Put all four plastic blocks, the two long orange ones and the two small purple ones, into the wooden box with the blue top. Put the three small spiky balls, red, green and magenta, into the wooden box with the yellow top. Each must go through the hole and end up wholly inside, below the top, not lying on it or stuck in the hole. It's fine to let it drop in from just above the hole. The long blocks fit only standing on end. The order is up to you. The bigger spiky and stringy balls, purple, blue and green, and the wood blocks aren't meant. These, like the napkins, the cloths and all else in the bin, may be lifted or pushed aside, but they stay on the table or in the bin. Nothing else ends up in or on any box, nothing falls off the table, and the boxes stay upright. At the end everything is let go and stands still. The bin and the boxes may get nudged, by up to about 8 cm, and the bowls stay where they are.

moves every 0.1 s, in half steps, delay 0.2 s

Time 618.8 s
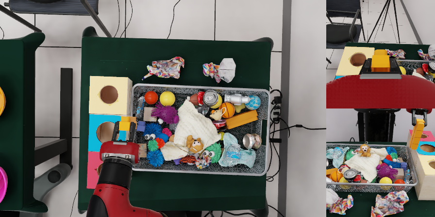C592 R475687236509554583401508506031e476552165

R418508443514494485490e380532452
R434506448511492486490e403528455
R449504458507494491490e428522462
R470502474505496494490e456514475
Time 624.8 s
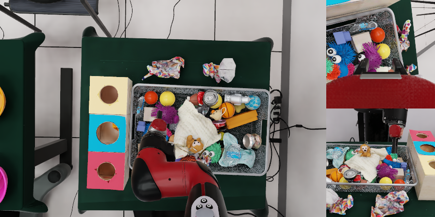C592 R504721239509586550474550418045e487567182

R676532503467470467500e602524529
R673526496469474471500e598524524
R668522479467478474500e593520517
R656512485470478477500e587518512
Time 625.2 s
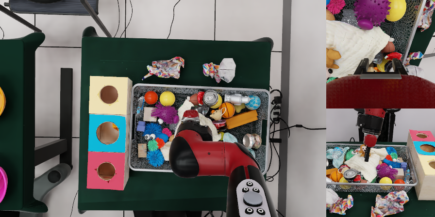C592 R532727240520592534506534406045e503571188

R635510484475484483500e575518508
R610508479480486487500e561516507
R582506480485492490500e546512503
R551504487489496494500e529508502
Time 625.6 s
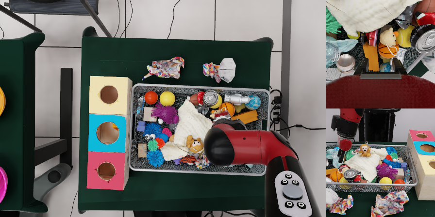C592 R565730235533593516527507404045e520574191

R520504498e513506503
R502504501
R496504499
R496504499
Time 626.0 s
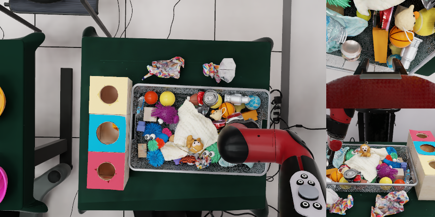C592 R574730233536593511530500405045e525575191

R498504499
hold
hold
hold
hold
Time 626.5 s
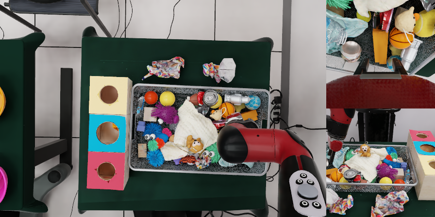C592 R574731233536593511531500405045e525576191

R503512502
R508522503
R510528503
R512528501
R513528503
R514528501
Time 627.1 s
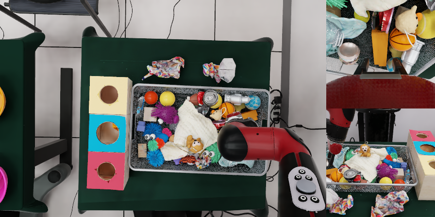C592 R575735233535593511531500405045e527579193

R514528501
R514530501
R513530503
R512528501
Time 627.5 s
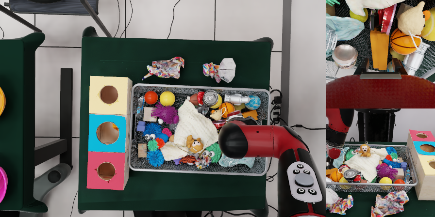C592 R577740234535593511531500405045e529584195

R512524501
R513522500
R513518500
R511518499
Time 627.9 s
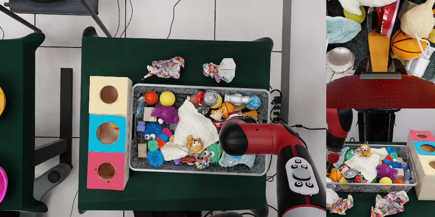C592 R579745235535593511531500405045e531588197

R511516499
R510514497
R510512497
R510512497
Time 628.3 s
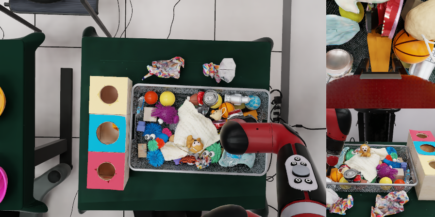C592 R580749235535593511531500405045e532592198

R510510497
R510508497
R508506499
R508506499
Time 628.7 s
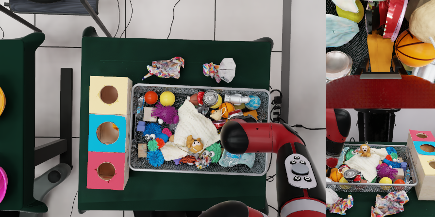C592 R581751235535593511531500405045e533594198

R508506499
R508506499
R507506498
R506504499
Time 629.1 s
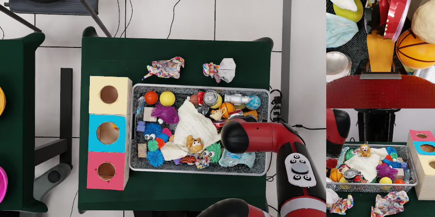C592 R581752235535593511531500405045e534595199

R506506499
R505506497
R504508495
R504510495
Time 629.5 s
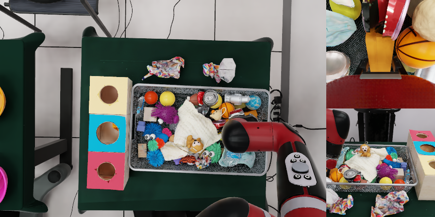C592 R582753235536593512531500405045e534596199

R502510494
R502512491
R502514491
R502516491
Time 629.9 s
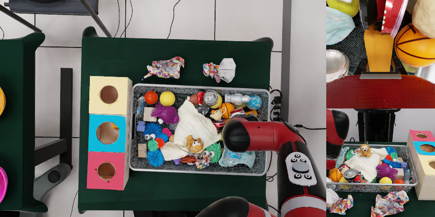C592 R583753236536593512531500405045e534596199

R500516490
R500500500500500500500
R500500500
R495492496
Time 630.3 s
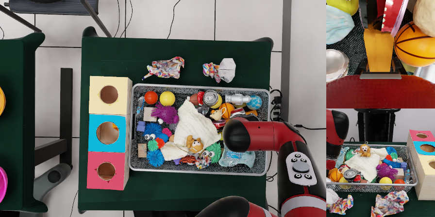C592 R583753236536593512530500405045e534596199

R495492496
R497494498e498494499
hold
hold
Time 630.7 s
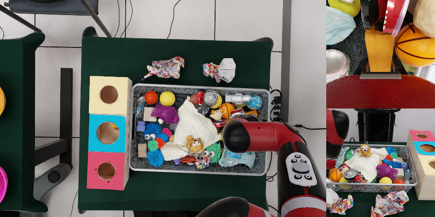C592 R583753236536593512530500405045e534596199

hold
hold
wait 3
R500500500500500500460
R500500500500500500460
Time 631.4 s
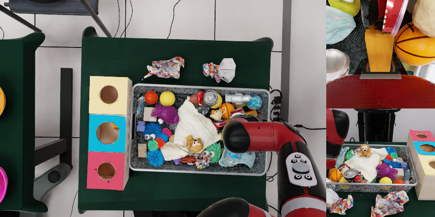C592 R583752236536592512531501405045e534595199

R499500502500500500463
R499500502500500500463
R499500502500500500463
R499454502
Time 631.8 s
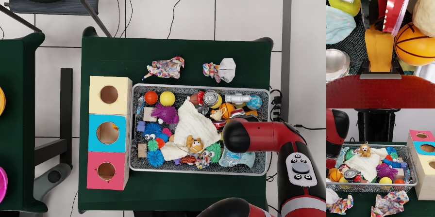C592 R583752236536593512530501405037e534594199

R502410501
R492386504505504504490
R480386502507508508490
R445406495510516516490
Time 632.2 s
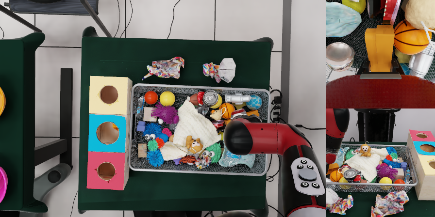C592 R582742235535593512531500405037e534586195

R422420495515522520490
R411428491516524522490
R411428491516522522490
R413428491516522522490
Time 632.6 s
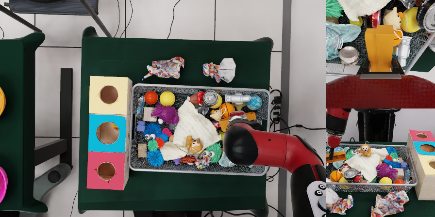C592 R569725234526595515517511402037e533569186

R412430489516524522490
R412430489517522524490
R412430489517522524490
R413430488514524524490
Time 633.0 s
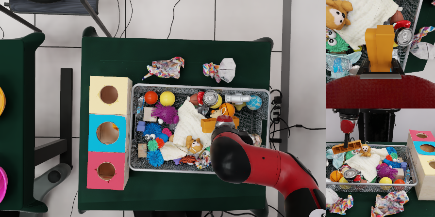C592 R553713233515597521500521402037e532558177

R413428488516522522490
R412428489516522522490
R413430488516522522490
R412430489516522522490
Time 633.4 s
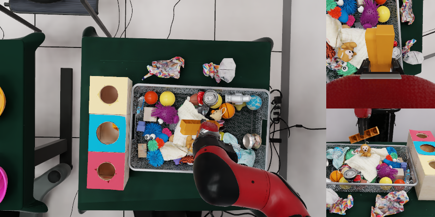C592 R532698231501595532476531408037e530546164

R411432487516520522490
R449458491509510512490
R488486493
R504496501
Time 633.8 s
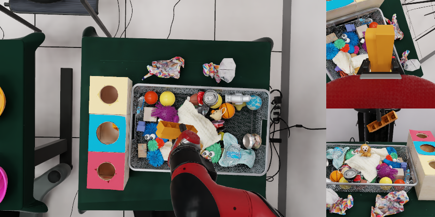C592 R514686229492591542457535417037e528538154

R504498501
hold
hold
hold
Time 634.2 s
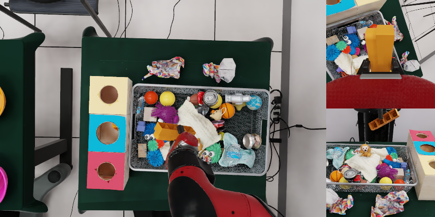C592 R514685229492590542457535417037e528537152

hold
R496502502502502501490e498502503
R488504506503506502490e494504508
R473510512505512507490e486508517
R458518515507518511490e482514526
R445524518509524515490e474520536
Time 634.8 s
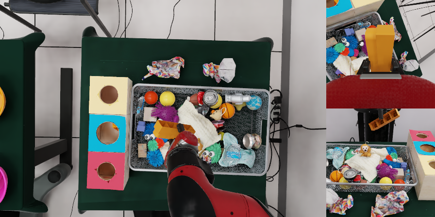C592 R513684231493589545453536420037e527538153

R434528517511528519490e467524543
R425532518512528520490e457528548
R421534517514530521490e448534551
R417536512516532522490e437538552
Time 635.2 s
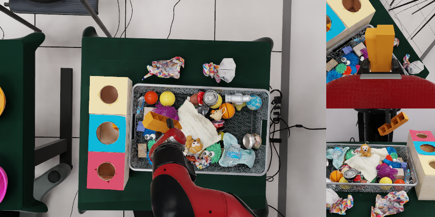C592 R503688236492584554433536435037e521541159

R415540502514532524490e427542552
R412542495516532525490e417546552
R415540489516532525490e407550547
R418540479517530524490e400552541
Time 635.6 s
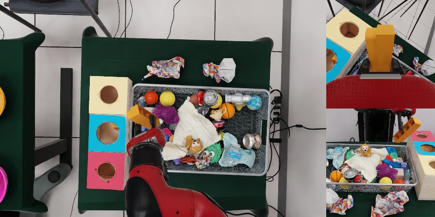C592 R490693239494575566413528460037e510548169

R423536472520526523490e394554534
R423536462519522525490e391556529
R430532460518518522490e388556519
R437524461521516519490e392556512
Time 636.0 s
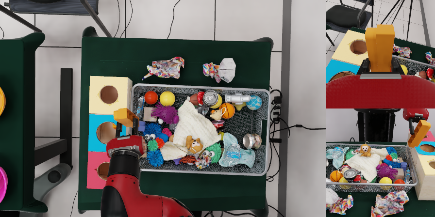C592 R476697237498562578402513487037e492558176

R442520457519512518490e395554504
R446518455516508518490e403550498
R454510459516504515490e411546494
R461506462516502512490e423540491
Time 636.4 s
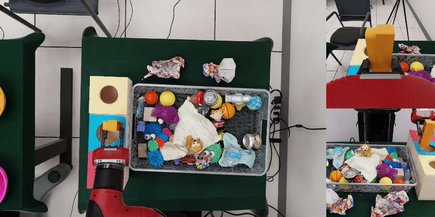C592 R467699232500550587400499501037e475567179

R467506467513500510490e436534491
R474506475508500506490e451526492
R485504486e469516494
R493502492e487508497
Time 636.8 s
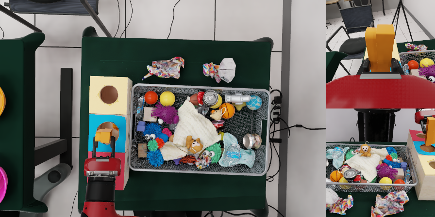C592 R459700225498539592401487504037e460574177

hold
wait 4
R500518500e497524513
R495556503e491566534
R490590503e486600547
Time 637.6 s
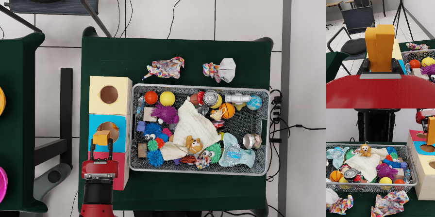C592 R458700224498538593401486503037e457577177

R488586499e486592540
R491548495e492552519
R496514499
hold
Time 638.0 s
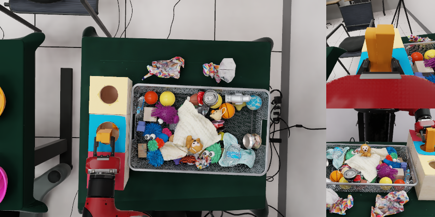C592 R457713224498538592401487503037e455589183

R498500503
R498500503
hold
hold
hold
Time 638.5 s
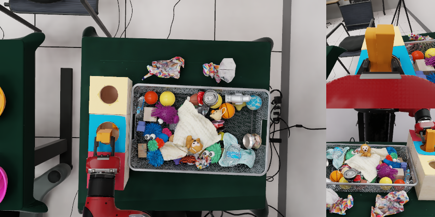C592 R457714224498538593401487503037e455591183

R499500502502500501514
R499500502502500501509
R500502500500500500508
hold
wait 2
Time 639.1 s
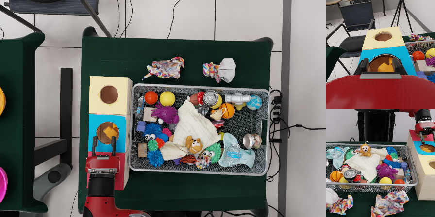C592 R456714224498537593401486503045e455591184

hold
R509482495488498499500
R519466489478496498500
R532452492475496496500
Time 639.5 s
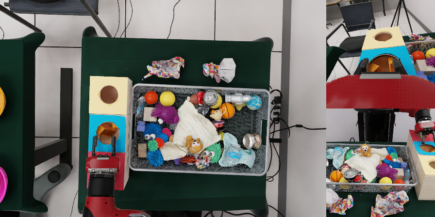C592 R456715224497539592401486503045e456589183

R538458494474498495500
R539460495475498496500
R538460494474498497500
R538462494472498496500
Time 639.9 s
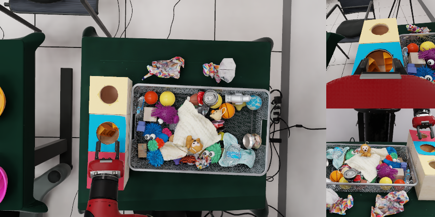C592 R461710220496558582401490502045e464572178

R536460496474498497500
R534460496474498497500
R535462494472496496500
R523470503487498497500
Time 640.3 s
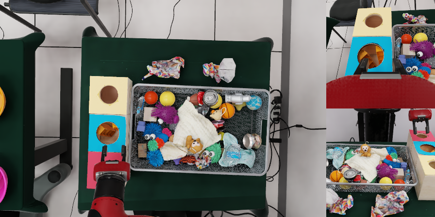C592 R467706217495575566400493500045e474557169

R513480510
R503496502
hold
R519516495494500498500e513506513
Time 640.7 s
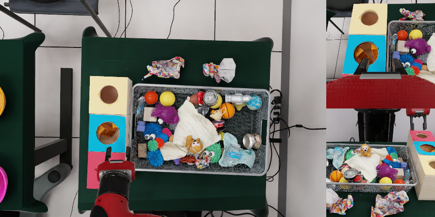C592 R470702217495580559400495500045e480550164

R568558482477498494500e544524545
R629604461456498488500e586548582
R678628441443498486500e624566602
R683626415439500493500e643574597
R663604409446500498500e635570578
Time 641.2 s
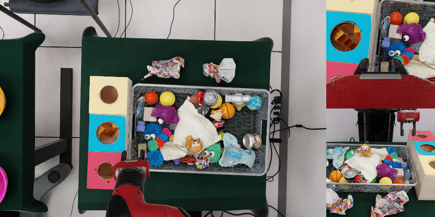C592 R485715210498592540400500494045e489555172

R615566435464502500500e597550548
R555530472487504500500e547524521
R518510494
R504502501
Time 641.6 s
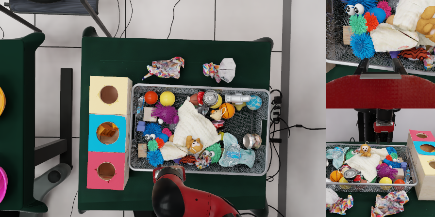C592 R510732195499600509400500492045e510565185

hold
hold
hold
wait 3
R500512500
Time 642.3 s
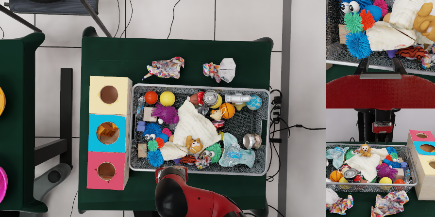C592 R511733195499600509400500492045e511567186

R500524503
R500530503
R499520502
R500520500
R500526503
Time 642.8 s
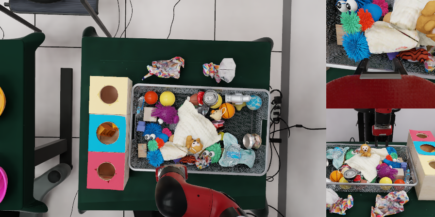C592 R511737195499600509400500492045e512570188

R499532502
R499522502
R506516505500492500500
R514516508500486500500
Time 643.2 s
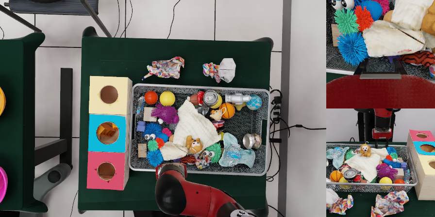C592 R511741195499600509400500492045e512574191

R512514507500488500500
R514508508500486500500
R515504510500482500500
R517502514502482501500
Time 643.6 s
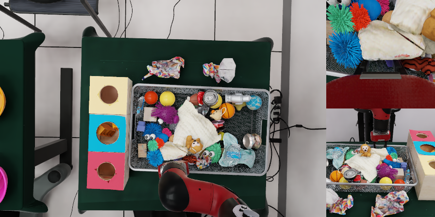C592 R514744196499600508401500483045e515577193

R514502511502486501500
R511504509500490500500
R508506509500488500500
R508508509502488501500
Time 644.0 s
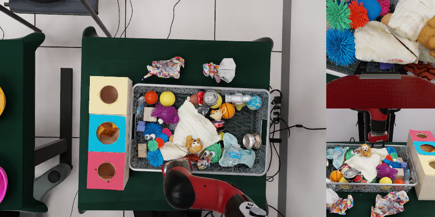C592 R516745197498600508404500473045e519578193

R508508509500490503500
R508506506499492502500
R502506507
R499508504
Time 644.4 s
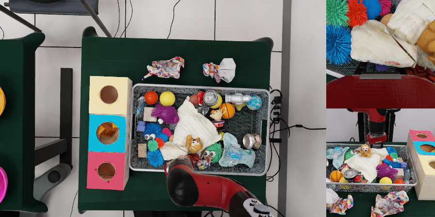C592 R518746198497600508407500465045e523579193

R496508502
R496508502
R498508503
R498506503
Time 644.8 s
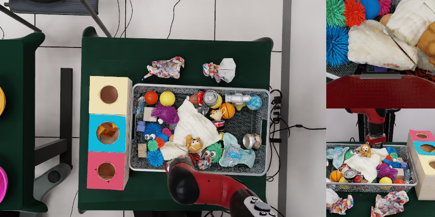C592 R519747199497600507407500463045e524580194

R498506503
R498506503
R499504502
R499504502
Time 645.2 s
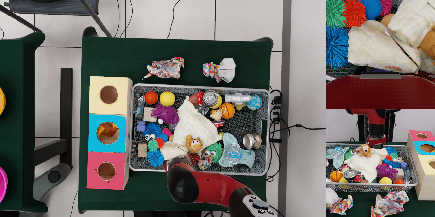C592 R518749199497600507407500463045e524582195

R499504502
R499506502
R500506503
R500506503
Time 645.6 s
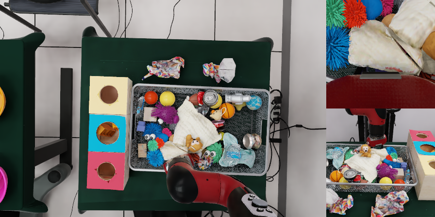C592 R518750199497600507407500463045e524583195

R500504503
R499504502
hold
hold
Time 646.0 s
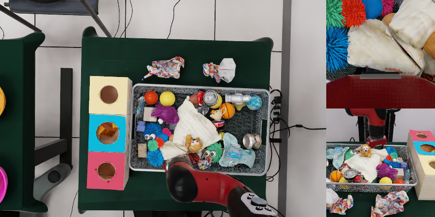C592 R518751199497600507407500463045e524584196

hold
hold
hold
hold
hold
